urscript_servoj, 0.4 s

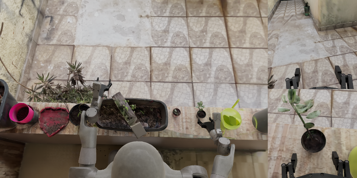R joints -29 27 26 -95 16 26 31, 359 -459 89, 74 9 -67, 12 -99 0, 70. L joints 0 9 1 -102 -7 26 -6, 566 214 257, 96 -15 -25, -16 -99 -1, 71. Camera 59 26 1398, 37 0 -93, 1 -100 1
servoj([-0.5025, 0.4786, 0.4564, -1.6639, 0.2757, 0.4584, 0.5492]) # right
rq_move(3) # right
servoj([-0.0049, 0.1582, 0.0261, -1.7789, -0.1307, 0.4532, -0.1134]) # left
rq_move(0) # left

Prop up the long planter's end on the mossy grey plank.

servoj([-0.5318, 0.4768, 0.4741, -1.6860, 0.2809, 0.4631, 0.5549]) # right
rq_move(0) # right
